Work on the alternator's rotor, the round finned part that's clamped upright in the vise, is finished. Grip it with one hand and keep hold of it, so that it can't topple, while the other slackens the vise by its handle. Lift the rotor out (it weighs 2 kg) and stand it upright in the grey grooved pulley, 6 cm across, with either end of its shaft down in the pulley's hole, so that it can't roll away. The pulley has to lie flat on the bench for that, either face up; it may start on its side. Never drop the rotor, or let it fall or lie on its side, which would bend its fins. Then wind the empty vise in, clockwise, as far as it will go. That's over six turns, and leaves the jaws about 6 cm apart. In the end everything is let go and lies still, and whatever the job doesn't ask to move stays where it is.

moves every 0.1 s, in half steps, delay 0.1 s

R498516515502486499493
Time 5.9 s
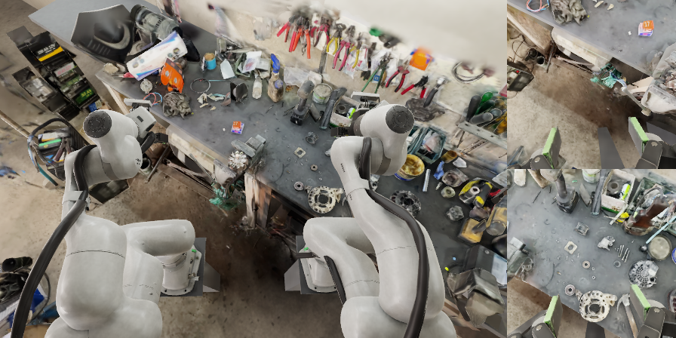C563 R587704391499588548600501501088e577660242 L408708386499589545600501501088e426661239

R496532528502470499493
R495544539502462501495
R497540539502464501500
R498536536502464501500
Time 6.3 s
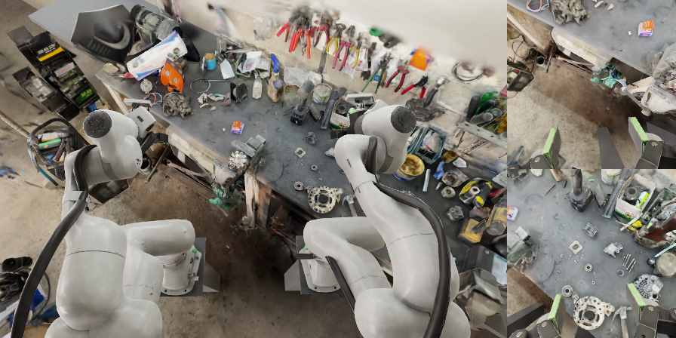C563 R585711397488587548597500525081e585656247 L408708386499590545600501501088e426661239

R498540536502464501500
R497538539502464501500
R497538539502464501500
R496536537501464504500
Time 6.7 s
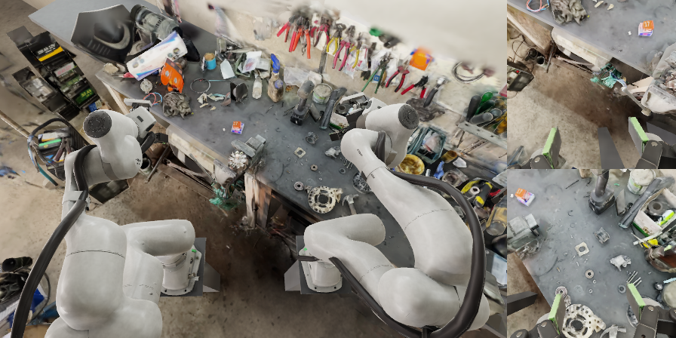C563 R585719404476586545587499550081e596651257 L408708386499589545600501501088e426661239

R496538537501464504500
R496538537501464504500
R499538538501464502500
R499538538501464504500
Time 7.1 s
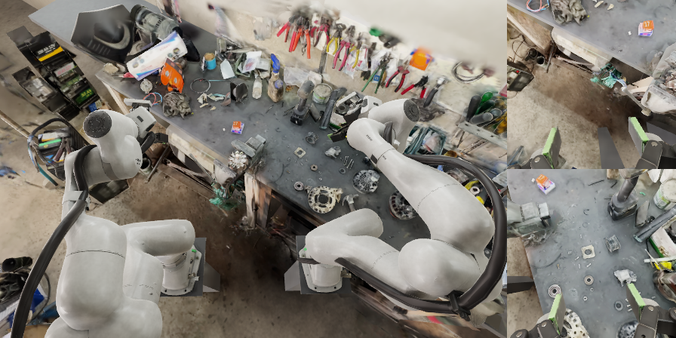C563 R584727411463585537570500571081e605647270 L408708386499589545600501501088e426661239

R496538537501464504500
R496538537501464504500
R498538536501464502500
R499538538501464502500
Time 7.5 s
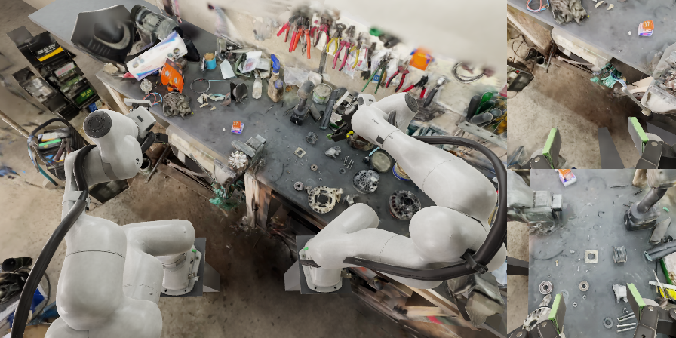C563 R583735418453584527549499587081e612645286 L408708386499589545600501501088e426661239

R498538536501464504500
R498538536499464504500
R498538536499464502500
R499538538499464502500
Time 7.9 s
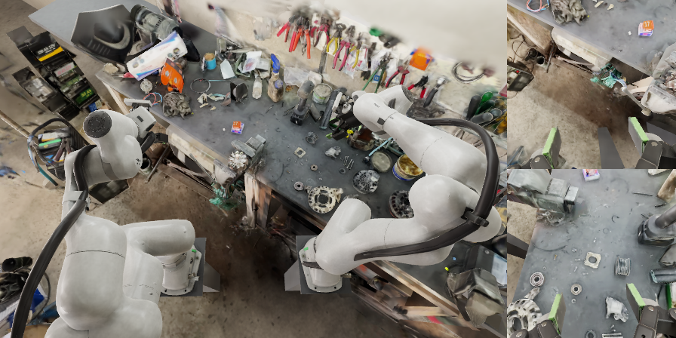C563 R582743425447583514524500597081e616646304 L408708386499589545600501501088e426661239

R499540538499464502500
R503540537499464504500
R501538537499464504500
R502540535499464502500
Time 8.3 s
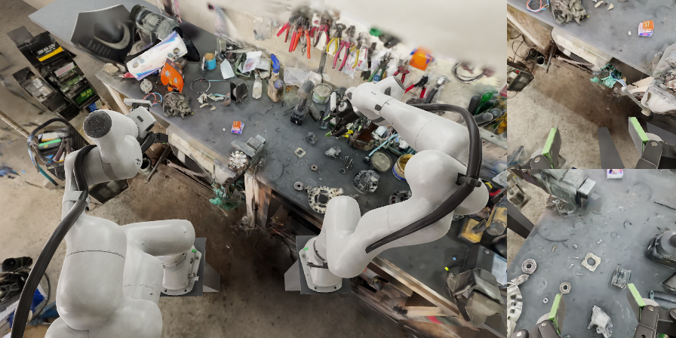C563 R581751432443582499498500600081e621652321 L408708386499589545600501501088e426661239

R504540534499464502500
R502538535499464502500
R502538535499464502500
R504540534498464501500
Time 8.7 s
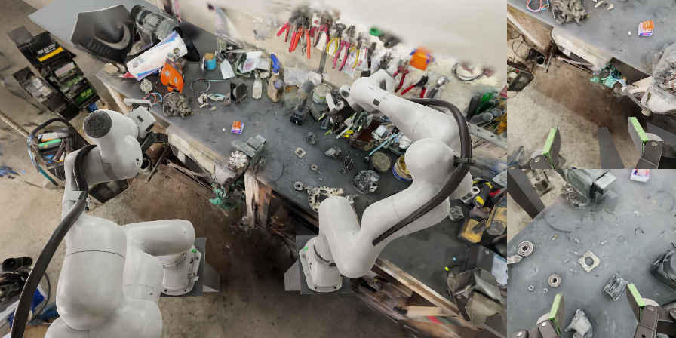C563 R581760438444581484471499596081e627665336 L408708386499589545600501501088e426661239

R502538535498464501500
R505538536498464501500
R507540536499464502500
R506540534496464501500
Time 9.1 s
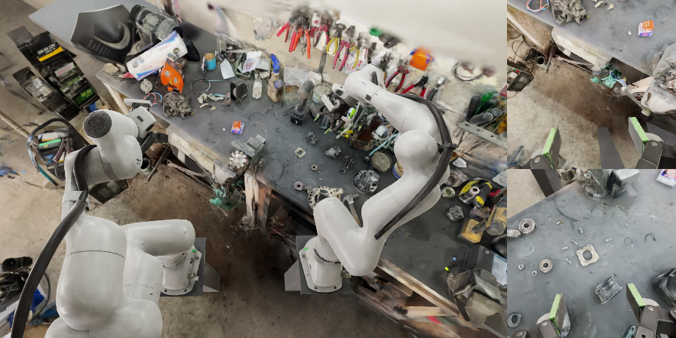C563 R581768445449580469447499585081e626678351 L408708386499589545600501501088e426661239

R506540534496464501500
R505522524498478501500
R504518522498482501500
R508518514500478500500
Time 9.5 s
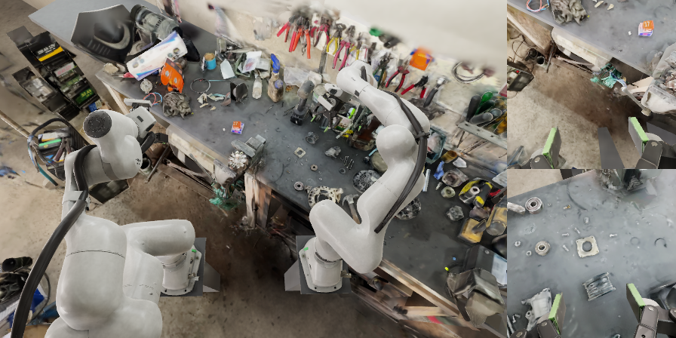C563 R582774449456580459432499573081e620690364 L408708386499589545600501501088e426661239

R504526520498478501500
R499518517498488501500
R507508510500490500500
R509506508500488500500
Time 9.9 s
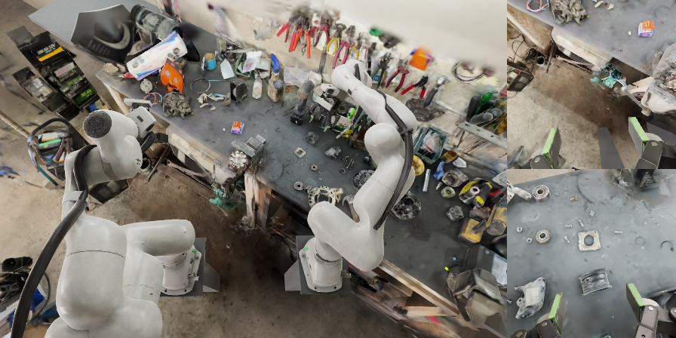C563 R582778452460579454424500565081e615696370 L408708386499589545600501501088e426661239

R501516510498488501500
R500516513498490501500
R505512511500490500500
R505508509500490500500
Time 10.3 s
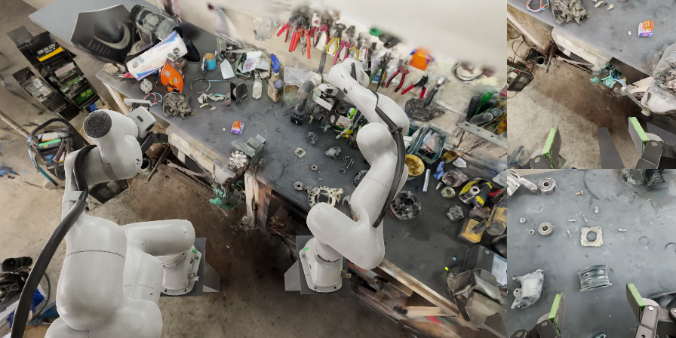C563 R582781454464579450419500558081e610700373 L408708386499589545600501501088e426661239

R502510508500492500500
R502506506
hold
R504498499
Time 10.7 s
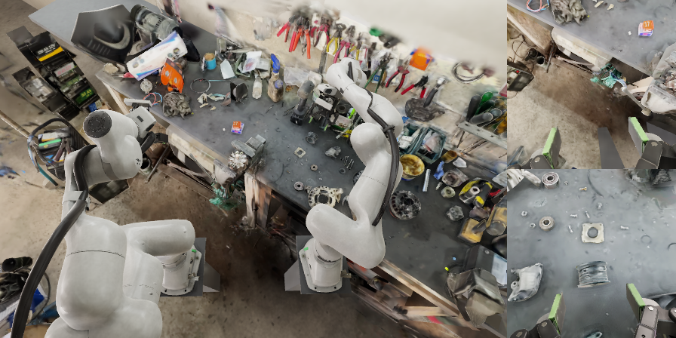C563 R583782455466579449417500556081e608703375 L408708386499589545600501501088e426661239

hold
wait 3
R493520490
R486540481
R483550478
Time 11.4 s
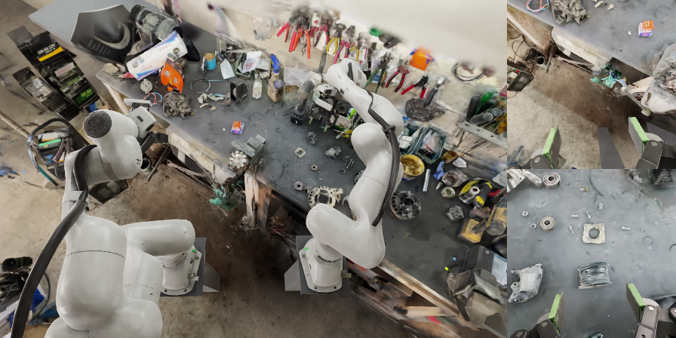C563 R581786453466579448416500555081e609702374 L408708386499589545600501501088e426661239

R487540483
R490528486
R492518494
R494516495
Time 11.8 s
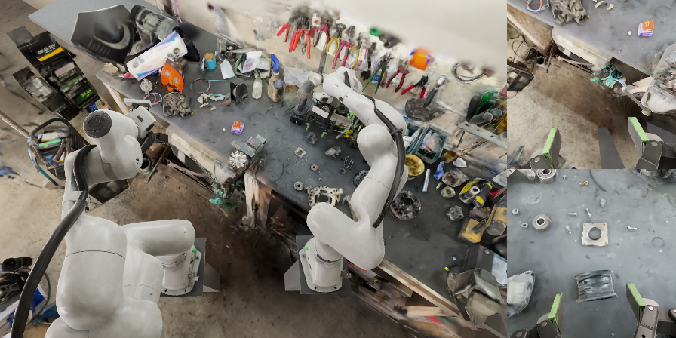C563 R579792450466579449416500555081e613702372 L408708386499589545600501501088e426661239

R494514495
R494518493
R494516495
R496514495
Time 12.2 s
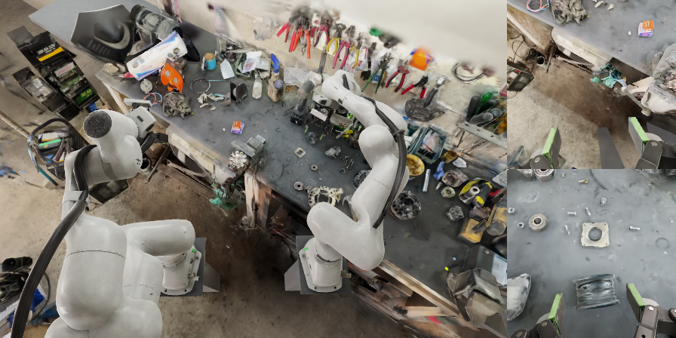C563 R578794449466579449417500555081e614703372 L408708386499589545600501501088e426661239

R494514495
R494516495
R496510499
R498504501
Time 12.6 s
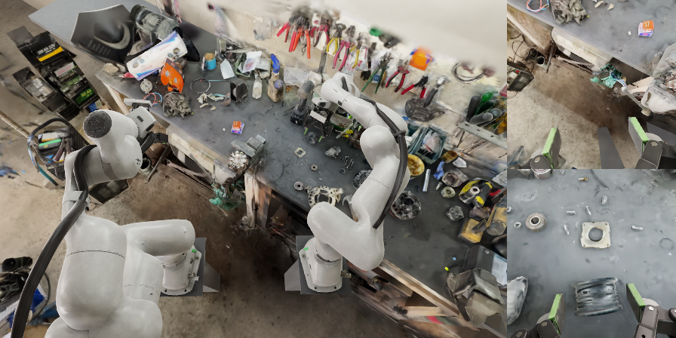C563 R578797448466579449417500555081e615703371 L408708386499589545600501501088e426661239

hold
hold
hold
R498502501499500498460
R498502501500500500460
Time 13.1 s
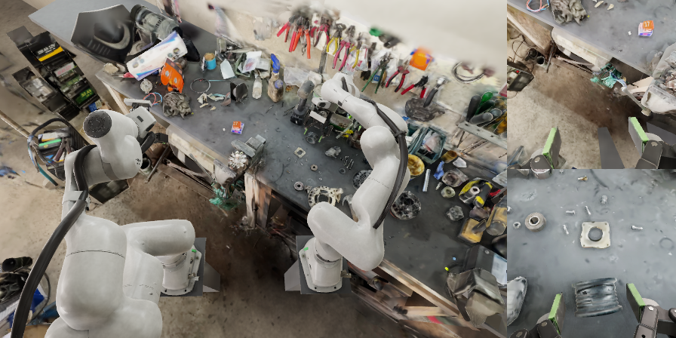C563 R578797448466579449417500555077e615703371 L408708386499589545600501501088e426661239

R498502501500500500460
R502500499500500500460
R501500502500500500460
R500500500500500500460
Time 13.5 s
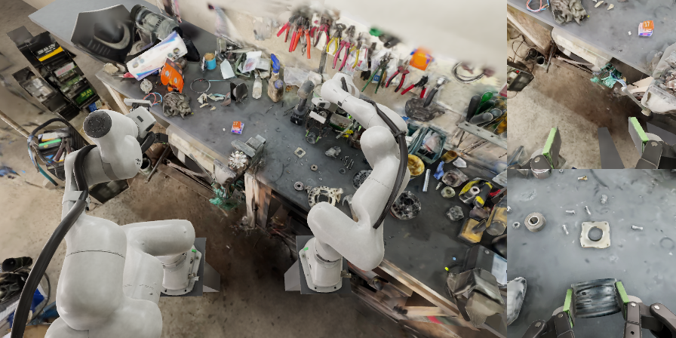C563 R577797448466579449417500555055e615703371 L408708386499589545600501501088e426661239

R500500500500500500460
R500500500500500500460
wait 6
R500488500508504493490
R501478502517506488490
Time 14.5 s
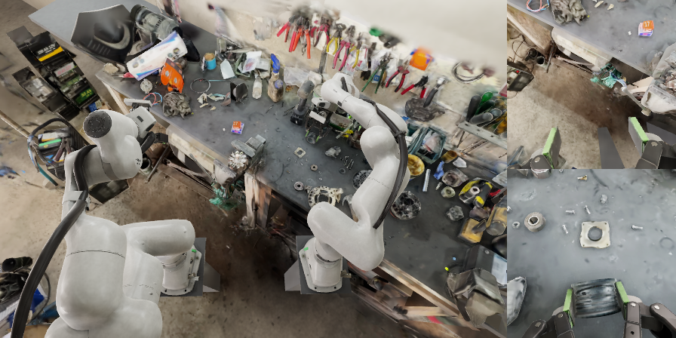C563 R577797448467580450417500556055e617700369 L408708386499589545600501501088e426661239

R501472498526510482490
R502474491525512480490
R500490494527512479490
R498494494527512479490
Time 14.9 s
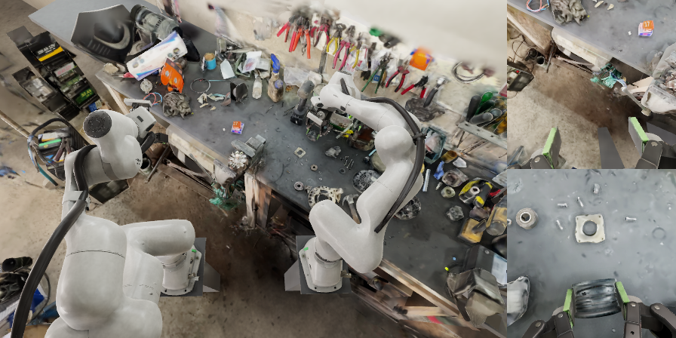C563 R578792449476592469422500562055e622688362 L408708386499589545600501501088e426661239

R501498496529512477490
R503500495527510477490
R503502495526512475490
R503502497526512475490
